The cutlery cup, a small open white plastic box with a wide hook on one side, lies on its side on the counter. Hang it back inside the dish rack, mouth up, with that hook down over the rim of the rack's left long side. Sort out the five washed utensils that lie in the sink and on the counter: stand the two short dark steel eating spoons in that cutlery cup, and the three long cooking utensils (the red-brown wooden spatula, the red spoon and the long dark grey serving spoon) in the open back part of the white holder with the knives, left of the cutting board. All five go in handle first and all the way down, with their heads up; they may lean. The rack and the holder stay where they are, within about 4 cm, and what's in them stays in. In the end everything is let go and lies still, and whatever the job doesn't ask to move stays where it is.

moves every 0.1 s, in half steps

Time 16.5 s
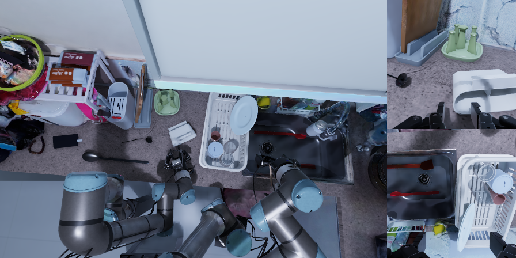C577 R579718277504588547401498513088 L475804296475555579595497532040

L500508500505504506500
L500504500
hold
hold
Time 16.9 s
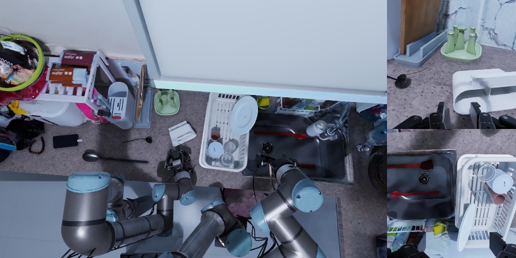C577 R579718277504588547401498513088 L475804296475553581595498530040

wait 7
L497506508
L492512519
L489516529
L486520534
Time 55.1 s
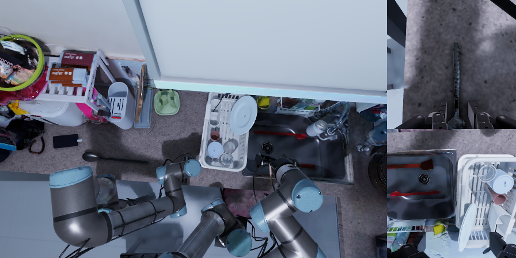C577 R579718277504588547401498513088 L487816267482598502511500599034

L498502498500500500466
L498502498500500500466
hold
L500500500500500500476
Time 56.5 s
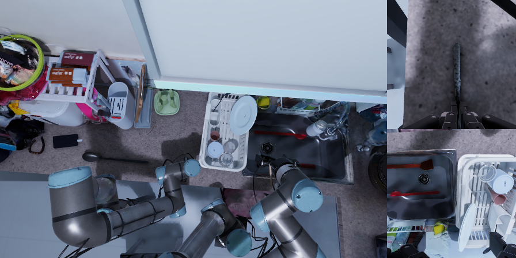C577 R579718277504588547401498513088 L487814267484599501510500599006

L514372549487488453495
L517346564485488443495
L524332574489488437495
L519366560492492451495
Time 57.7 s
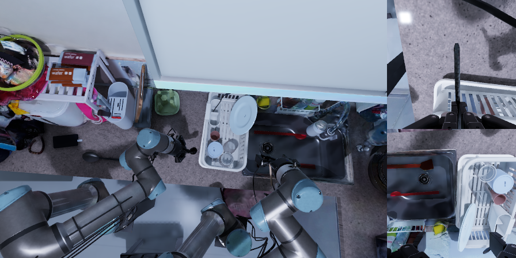C577 R579718277504588547401498513088 L495766287547588497503502600006

L506460519504500485495
L503480510501500492495
L503490506
L502494504
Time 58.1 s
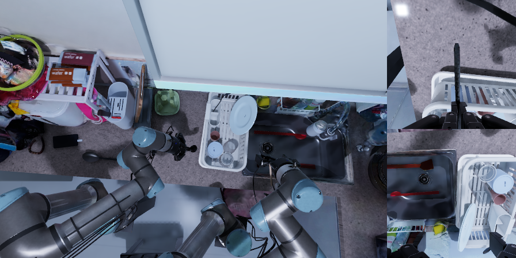C577 R579718277504588547401498513088 L495762289551586498504501600006

hold
hold
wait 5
L515494508500500496495
L556470534500502484495
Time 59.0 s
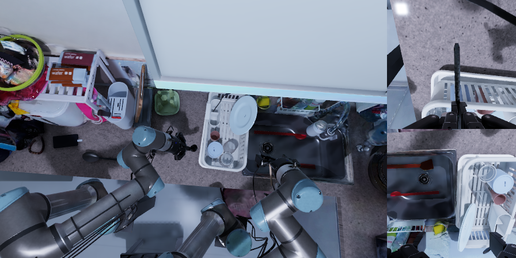C577 R579718277504588547401498513088 L496762289552586498504501600006

L613438574500504466495
L666406616502508447495
L701386654506512431495
L664406630506510443495
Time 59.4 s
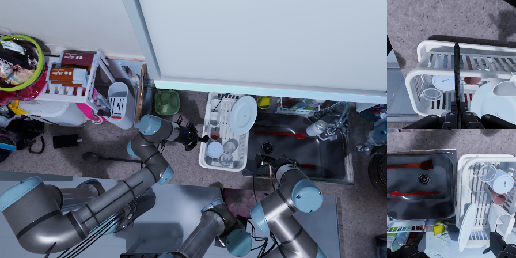C577 R579718277504588547401498513088 L514752301567575497506499600006

L657408643509514439495
L639420643511516440495
L621430639514518442495
L592448616513516452495
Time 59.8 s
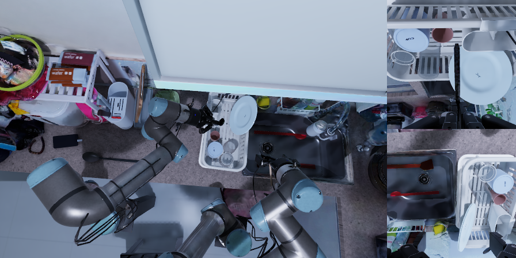C577 R579718277504588547401498513088 L532742318583556495511493599006

L557466580510510467495
L531482547506506479495
L515490524503504490495
L507494511501502494495
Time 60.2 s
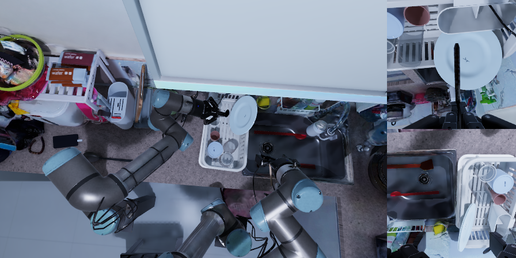C577 R579718277504588547401498513088 L537739325588547493514489598006

L503496506
hold
hold
hold
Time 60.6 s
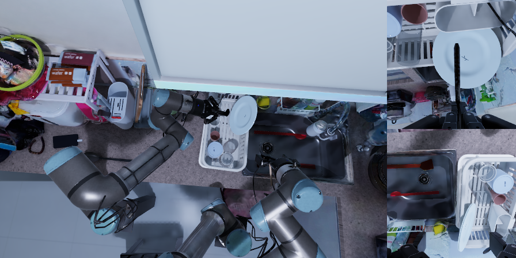C577 R579718277504588547401498513088 L537739326589546493514488598006

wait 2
L500514500
L500526500
L500538500
L498546498
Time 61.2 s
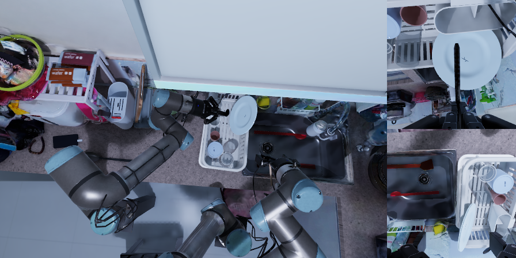C577 R579718277504588547401498513088 L537740326589546493514488598006

L498548498
L498550498
L500552500
L500552500
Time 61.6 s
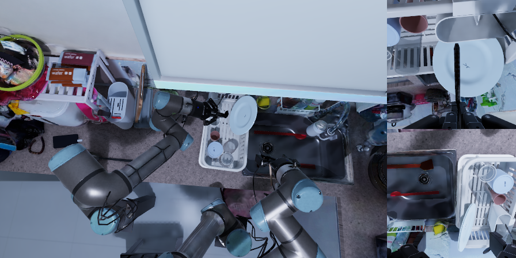C577 R579718277504588547401498513088 L537745326589546493514488598006

L500552500
L498552500
L498552500
L496552500
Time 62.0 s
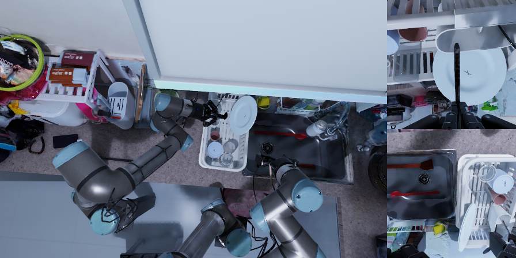C577 R579718277504588547401498513088 L537752326589546493514488598006

L494552501
L494552501
L494552501
L494544501
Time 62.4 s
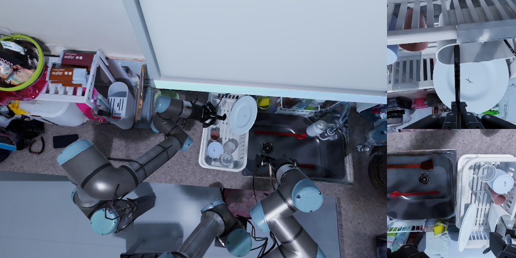C577 R579718277504588547401498513088 L537757326589546493514488598006

L494544501
L494546501
L494548501
L494550501
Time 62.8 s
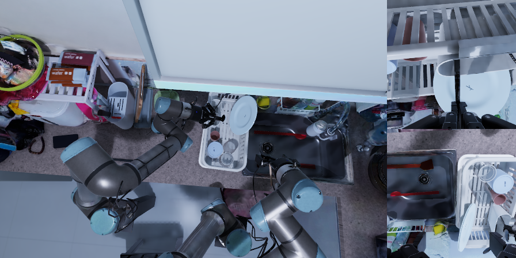C577 R579718277504588547401498513088 L536762327589546493514488598006

L494552501
L494544501
L496532500
L496522500
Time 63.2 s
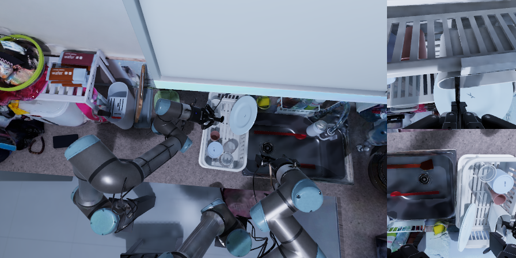C577 R579718277504588547401498513088 L535768327589546493514488598006

L498512498500500500539
L498508498500500500539
L498504498500500500539
L500502498500500500539
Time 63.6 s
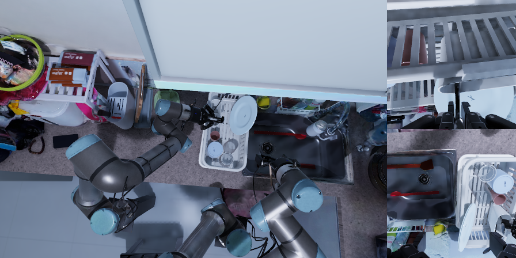C577 R579718277504588547401498513088 L535769327589546493514488598022

L500500500500500500530
L500498500500500500514
hold
hold
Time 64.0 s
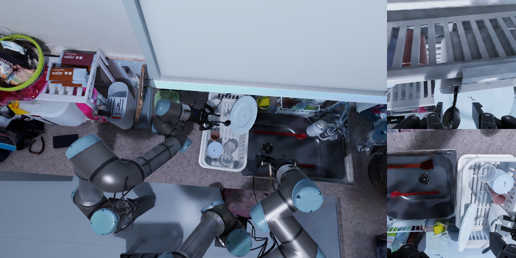C577 R579718277504588547401498513088 L535770327589546493514488598045

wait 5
L464474504
L426450506
L406436491489490505500
L398430473475480511500
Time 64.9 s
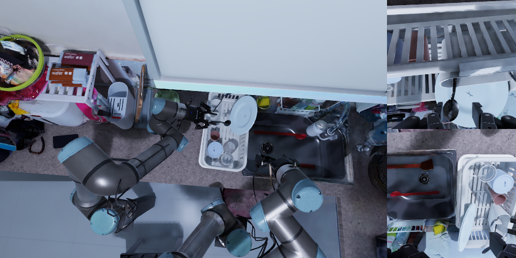C577 R579718277504588547401498513088 L529764327589546493513489599044

L399426447463470514500
L401426429458462517500
L398424415454458517500
L395422405452456518500
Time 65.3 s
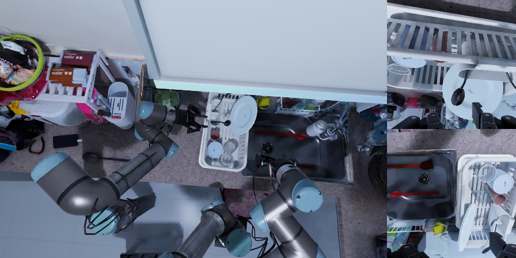C577 R579718277504588547401498513088 L517755320586551498499506600044

L386416398452456518500
L377412395454454517500
L404432418465466512500
L400430417467466512500
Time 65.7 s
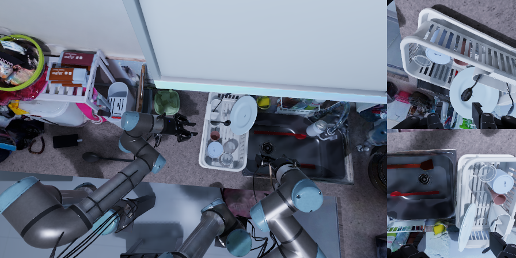C577 R579718277504588547401498513088 L503744308582556503480524595044

L396428415469468510500
L387418406469468510500
L378410397471466509500
L404432418477474507500
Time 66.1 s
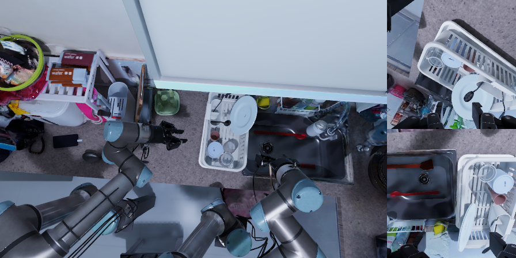C577 R579718277504588547401498513088 L490734297580560507467534588044

L433456443485482506500
L462478466490490503500
L482492484496496502500
L491498491
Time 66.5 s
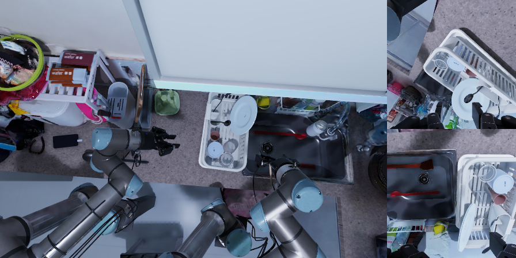C577 R579718277504588547401498513088 L484729292578562508462538584044

L498502496
L500504498
hold
hold
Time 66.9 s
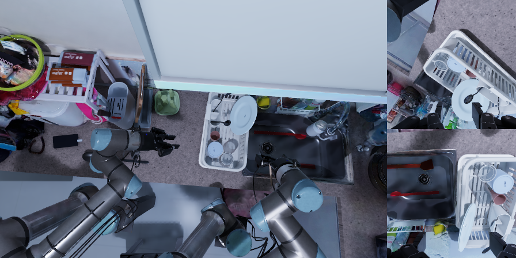C577 R579718277504588547401498513088 L484729291578562508461538584044

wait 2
L491508511496496500500
L465534532485482506500
L425572563467462512500
L372618593446436518500
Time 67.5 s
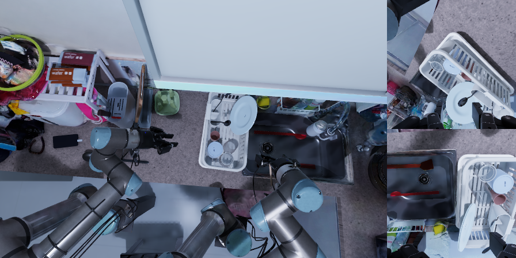C577 R579718277504588547401498513088 L480733295576564510455542579044

L312662614424410523500
L335638593436422519500
L291664588424404519500
L340622559443428513500
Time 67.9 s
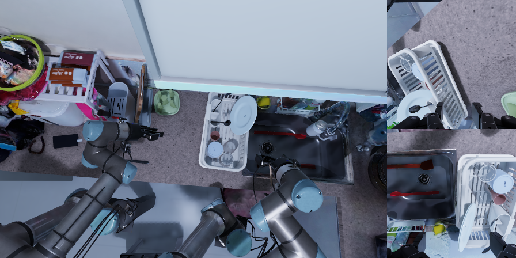C577 R579718277504588547401498513088 L459751308566574514429554544044

L289654552425406515500
L335618533443428511500
L281652519425404511500
L328616508441424509500
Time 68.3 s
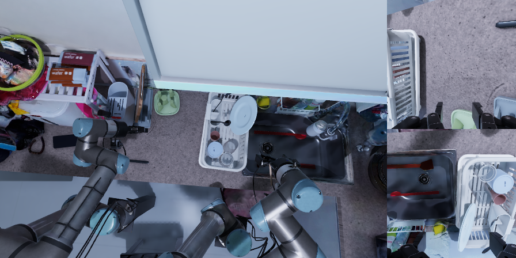C577 R579718277504588547401498513088 L437768313556581514418557501044

L279646483422400507500
L329610479440422505500
L289636450424400505500
L267650414414384502500
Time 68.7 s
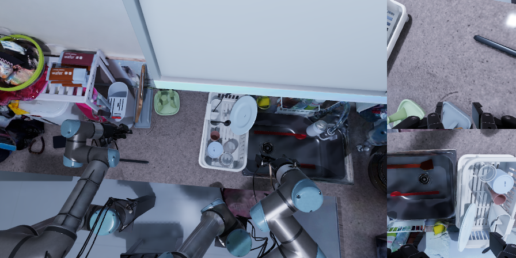C577 R579718277504588547401498513088 L413783311550586510425548456044

L310622421428404500500
L305628393421394499500
L319620374421394497500
L331614360421394495500
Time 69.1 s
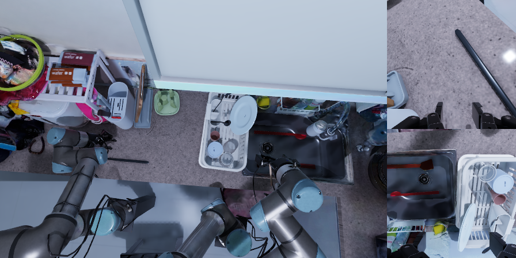C577 R579718277504588547401498513088 L391798301547588503449530419044

L358600363429404494500
L397574387443424494500
L435548423463450496500
L465526454477470497500
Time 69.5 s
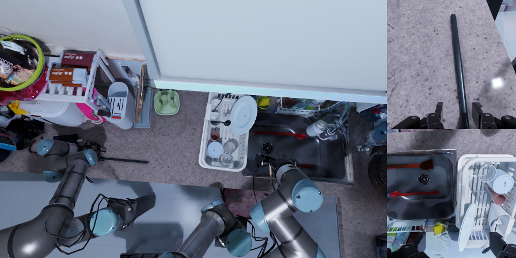C577 R579718277504588547401498513088 L374809285549587496486504401044

L483514476488484497500
L492506487494492499500
L495502494
hold
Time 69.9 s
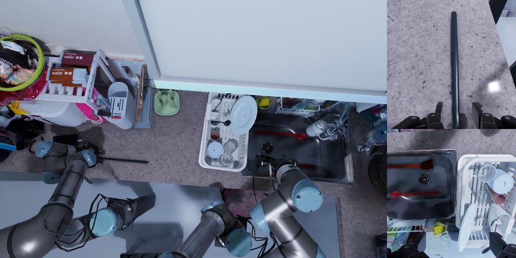C577 R579718277504588547401498513088 L373811283550587495491500400044

hold
hold
hold
hold
hold
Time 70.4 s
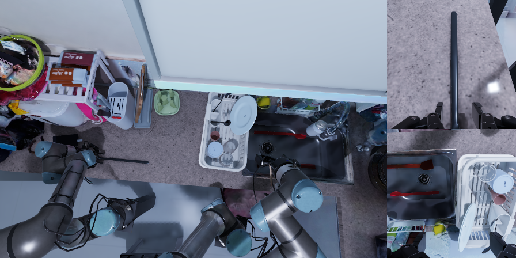C577 R579718277504588547401498513088 L373811283550587495491499400044

R500500500500500500461
R500500500500500500461
R500500500500500500461
hold
